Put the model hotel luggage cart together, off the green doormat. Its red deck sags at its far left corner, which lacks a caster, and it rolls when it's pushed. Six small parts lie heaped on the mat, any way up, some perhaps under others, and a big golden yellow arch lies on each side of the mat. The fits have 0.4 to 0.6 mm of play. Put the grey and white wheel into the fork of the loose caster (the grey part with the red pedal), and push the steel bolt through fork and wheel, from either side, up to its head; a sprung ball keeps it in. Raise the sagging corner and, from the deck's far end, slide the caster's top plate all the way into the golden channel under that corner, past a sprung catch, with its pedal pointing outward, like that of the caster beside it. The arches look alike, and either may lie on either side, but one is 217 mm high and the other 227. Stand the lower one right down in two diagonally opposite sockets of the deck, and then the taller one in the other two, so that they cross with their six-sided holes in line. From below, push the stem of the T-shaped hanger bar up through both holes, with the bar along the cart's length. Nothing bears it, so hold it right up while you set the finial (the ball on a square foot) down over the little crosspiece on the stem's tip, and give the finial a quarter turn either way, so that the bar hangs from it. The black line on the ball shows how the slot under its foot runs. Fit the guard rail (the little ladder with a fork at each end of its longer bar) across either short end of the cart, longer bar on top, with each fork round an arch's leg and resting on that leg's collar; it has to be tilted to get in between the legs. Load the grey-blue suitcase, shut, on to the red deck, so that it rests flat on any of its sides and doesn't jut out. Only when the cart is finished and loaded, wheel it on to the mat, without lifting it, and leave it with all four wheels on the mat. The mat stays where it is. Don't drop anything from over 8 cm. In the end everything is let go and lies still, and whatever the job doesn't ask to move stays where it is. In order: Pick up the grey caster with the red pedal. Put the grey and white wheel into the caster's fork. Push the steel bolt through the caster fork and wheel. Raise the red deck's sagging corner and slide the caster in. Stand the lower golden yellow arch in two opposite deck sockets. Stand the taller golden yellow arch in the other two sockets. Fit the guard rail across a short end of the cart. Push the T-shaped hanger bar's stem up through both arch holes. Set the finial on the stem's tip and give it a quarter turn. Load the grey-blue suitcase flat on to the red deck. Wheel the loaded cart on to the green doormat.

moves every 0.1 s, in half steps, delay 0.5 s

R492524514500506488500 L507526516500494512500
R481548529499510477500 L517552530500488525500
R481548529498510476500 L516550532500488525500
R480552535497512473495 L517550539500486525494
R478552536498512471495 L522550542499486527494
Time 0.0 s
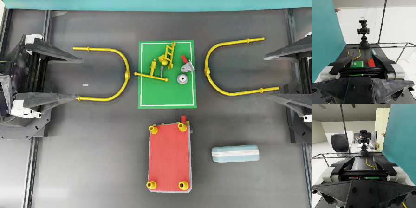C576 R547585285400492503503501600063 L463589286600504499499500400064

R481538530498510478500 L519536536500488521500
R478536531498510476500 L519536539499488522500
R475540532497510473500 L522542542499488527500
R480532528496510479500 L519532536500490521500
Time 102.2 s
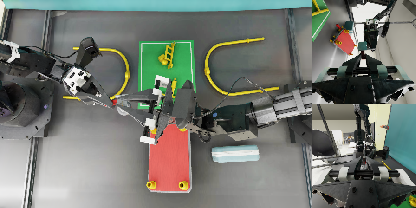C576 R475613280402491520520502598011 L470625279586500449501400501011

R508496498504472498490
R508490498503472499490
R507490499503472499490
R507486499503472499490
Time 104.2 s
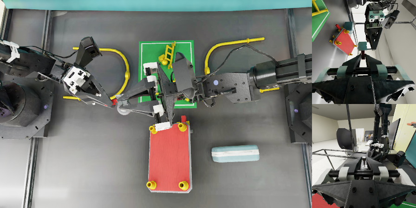C576 R476611279402494479479500598011 L470624280587500450500400501011

R498506499
R497508498
R498510499
R498510499
R498512499
R498512499
R498512499
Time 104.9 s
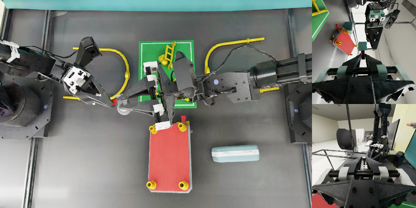C576 R476611279402493479479500598011 L470624280587500450500400501011

R498512496
R499510497
R498508499
hold
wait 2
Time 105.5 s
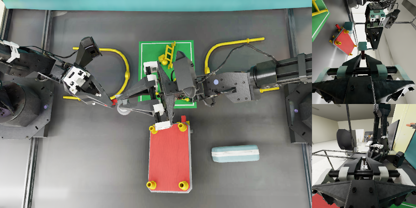C576 R476611279402493480479500598011 L470624280587500450500400501011

hold
R500504500
R500506500
R500508500500506500490
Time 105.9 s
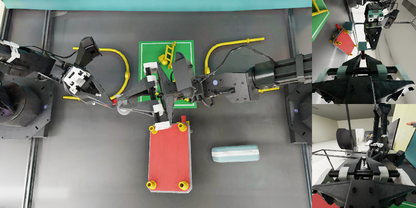C576 R476612279402494480480500598011 L470624280587500450500400501011

R500508500498510499490
R502508497498518499490
R502512492498524496490
R506516490498528496490
R505516491496528495490
R506518494496528495490
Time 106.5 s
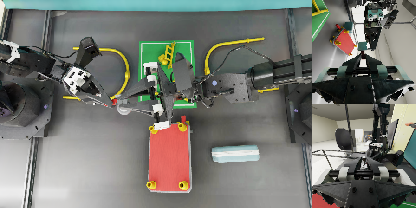C576 R476612280402493482482500598011 L470624280587500450500400501011

R506520494496528495490
R504520493498528496490
R504520493496528495490
R504520493496518495490
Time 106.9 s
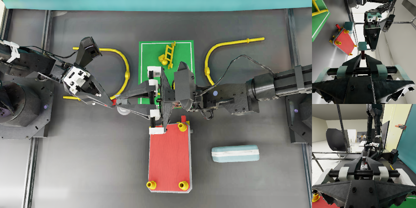C576 R475613280400492500500499600011 L470624280587500450500400501011

R502520492496506495490
R502520492
R502518492
R500520491
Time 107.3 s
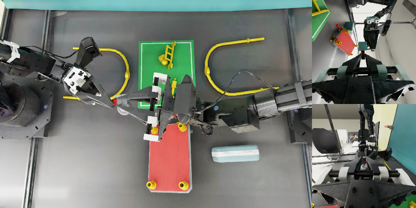C576 R475613280402492518518500598011 L470625280587500450501400501011

R500520491
R502516492
R502516492
R502516492
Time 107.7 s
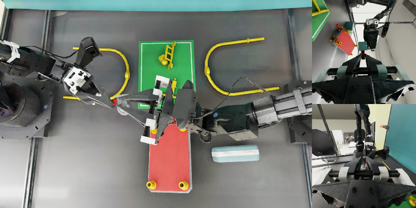C576 R476613280403492522522502598011 L470625280586500450501400501011

R502516492
R502516492
R502516492
R502516492
R502516492
R502516492
R502516492
R502516492
R501512494502486497490
R503506495502474497490
R505504498503468495490
R507500499505466496490
R509496500504466498490
R508494502504466498490
R507490499505466498490
R506486501507466499490
R505488503504478500490
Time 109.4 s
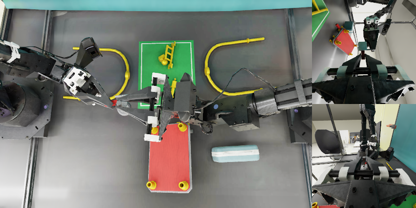C576 R475613279401492508507502600011 L470624279586500450501400501011

R503488502503490502490
R502484504
R500482504 L501504498
R500482504 L499504497
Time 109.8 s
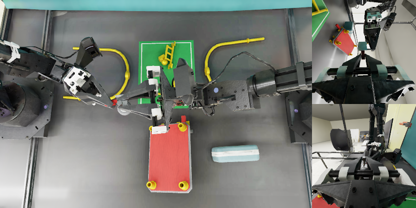C576 R476613279401494487487502599011 L470624280587500450500400502011

R500482504 L499504497
R501482503
R501484503
R500484504
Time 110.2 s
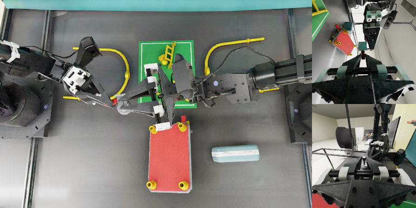C576 R476613279402496480480500598011 L470624280587499450500400502011

R499486502
R501488503
R501492503
R501494503
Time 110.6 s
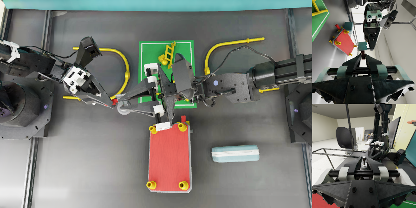C576 R476613279402495479479500598011 L470624280586500450500400501011

hold
hold
hold
hold
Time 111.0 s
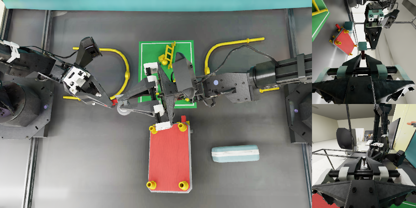C576 R476612279402494479479500598011 L470624280586500450500400501011

R498506499
R496508495
R496508495
R497510494
R498512495
R499512493
R498512495
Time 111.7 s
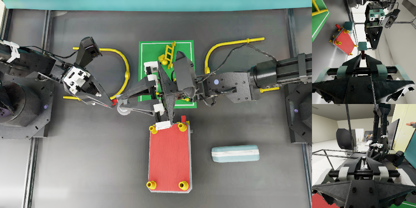C576 R476611279402494480480500598011 L470624280586500450500400501011

R498512495
R499512493
R498508495
R498504495
R499502497
hold
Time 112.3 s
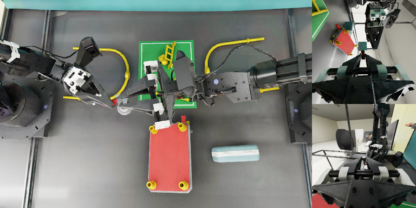C576 R476611280402493480480500598011 L470624280587500450500400501011

hold
hold
R500504500
R500508500
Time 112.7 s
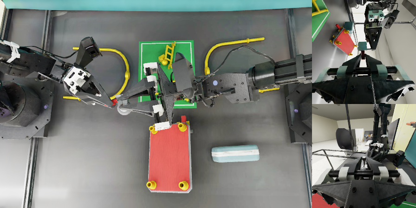C576 R476612279402494480480500598011 L470624280587500450500400501011

R502512501
R502514501501504498490
R502510501500516500490
R503512499498526499490
R504520498498530496490
R505522496497530494490
R506524501497532494490
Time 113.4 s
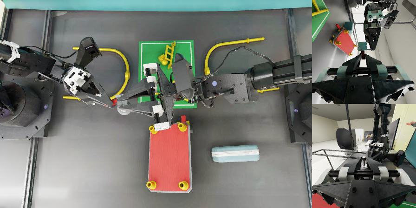C576 R476613279402493481481500598011 L470624280587500450500400501011

R507522504496532495490
R505524503496532495490
R503526502496532495490
R503524502497520494490
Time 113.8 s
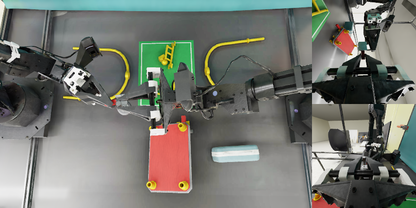C576 R475613279400492497497499600011 L470624280587500450500400501011

R503522502497510494490
R503522502498502495490
R502522501501500494490
R503522499501500494490
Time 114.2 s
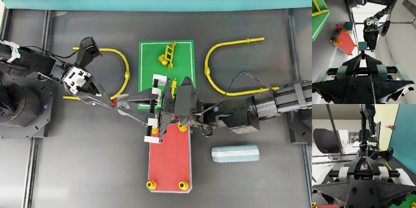C576 R475613279402492517517500599011 L470625280586500450501400501011

R503522499501500494490
R502520501
R502522501
R502518501
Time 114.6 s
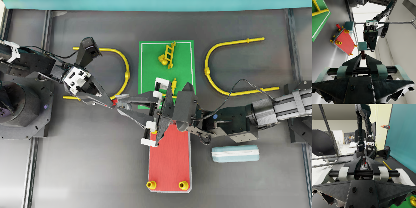C576 R476613279403492521521502598011 L470625280586500450501400501011

R502518501
R502516501
R502516501
R502518501
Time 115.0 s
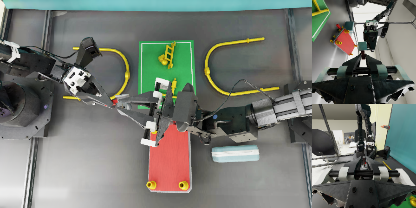C576 R476613279403492521521501598011 L470625280586500450501400501011

R502518501
R502518501
R502518501
R502518501
R502518501
R502518501
R502518501
R502518501
R502512501500488496490
R502508504500476496490
R504504505501468494490
R504500505503468495490 L502500504
R504496505504466498490
R504492505505466498490
R506490506505466498490
R505486503504466500490
R504486505504480500490
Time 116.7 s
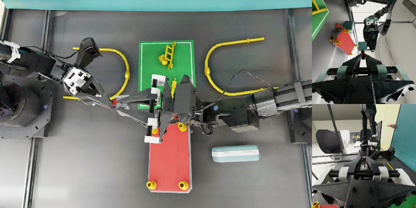C576 R475613278400493504504502600011 L470624279586500449501400501011

R502488504505490503490
R501486503
R500486504
R499486506
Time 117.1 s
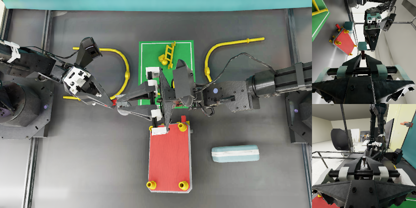C576 R476613278402494483483502599011 L470624280587500450500400502011

R499486506
R500486504
R500488504
R498488503
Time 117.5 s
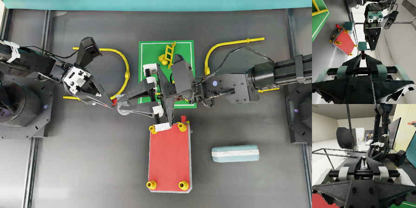C576 R476613278402495479479499598011 L470624280586500450500400501011

R500490504
R499490502
R501492503
R500494500
R501494498
R501494498
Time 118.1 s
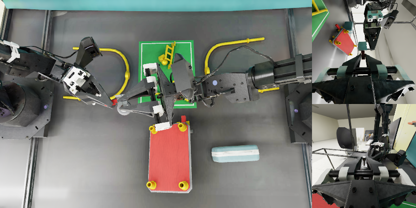C576 R476613279402495479479499598011 L470624280586499450500400501011

R501494498
hold
hold
hold
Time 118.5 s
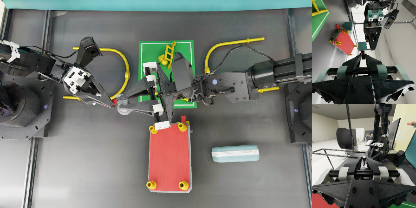C576 R476612279402494479479499598011 L470624280586499450500400501011

hold
hold
R502502497
R504504493
R504504493
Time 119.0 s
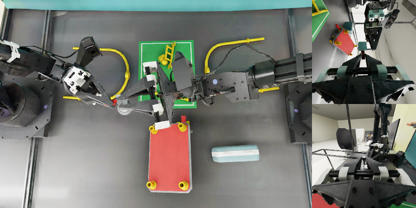C576 R476612279402494479479500598011 L470624280586500450500400501011

R504504493
R502506492
R502506492
R504506493
R504506493
R502508492
R503508495
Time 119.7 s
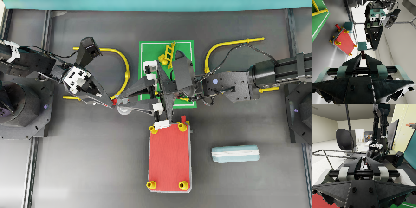C576 R476611280402493480480500598011 L470624280586500450500400501011

R502504497
hold
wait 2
R499506502
R499510502
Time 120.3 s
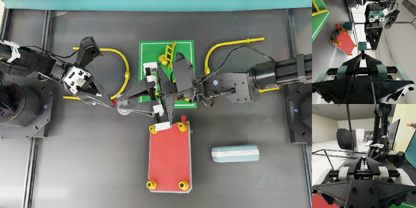C576 R476611279402494479479500598011 L470624280586500450500400501011

R500514500
R499520502
R499524502500508496490
R499524502498514495490
R498524499498520496490
R498520499498526496490
R497522501498528496490
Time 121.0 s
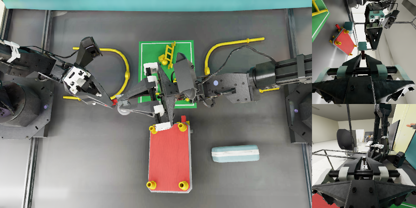C576 R476611279402492479479499598011 L470624280586500450500400501011

R497524501496528495490
R497526501496530495490
R499526502496530495490
R497522501496530495490
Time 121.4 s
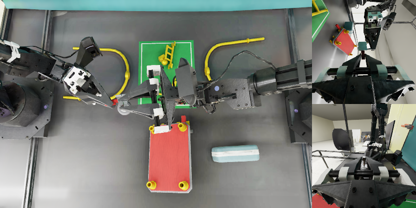C576 R476612279401492488488499599011 L470624280586500450500400501011

R496520500497528498490
R495520497498518496490
R495518497498508496490
R495518497
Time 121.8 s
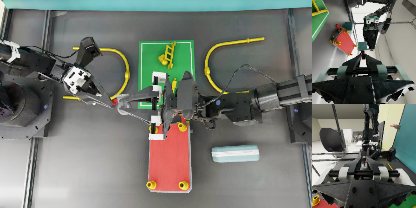C576 R477614279401493509509500600011 L470624280587500450500400501011

R493518496
R495520497
R493520496
R496512495
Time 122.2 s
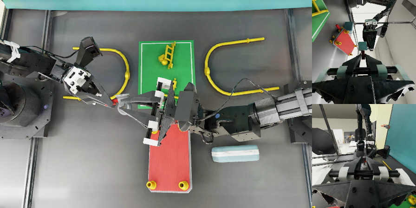C576 R477614279402493521521501598011 L470624280587500450500400501011

R498504496
R498498496
R498498496
hold
